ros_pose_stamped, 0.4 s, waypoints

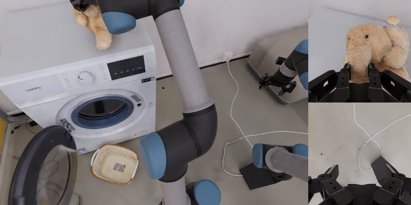R 327 -251 604, -1 -1 -100, -67 -74 2, 85. L 676 510 996, 64 24 -73, 35 -94 0, 27. Camera -1 486 1371, 50 -16 -85, -31 -95 0
right_pose: {position: {x: 0.3268, y: -0.2509, z: 0.6038}, orientation: {x: 0.932, y: -0.361, z: -0.003, w: 0.009}}
right_gripper: {position: 0.0849}
left_pose: {position: {x: 0.6764, y: 0.5101, z: 0.9959}, orientation: {x: -0.915, y: -0.164, z: -0.362, w: 0.067}}
left_gripper: {position: 0.0267}

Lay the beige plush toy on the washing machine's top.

left_pose: {position: {x: 0.6776, y: 0.5124, z: 0.9906}, orientation: {x: -0.917, y: -0.166, z: -0.357, w: 0.063}}
left_gripper: {position: 0.0004}
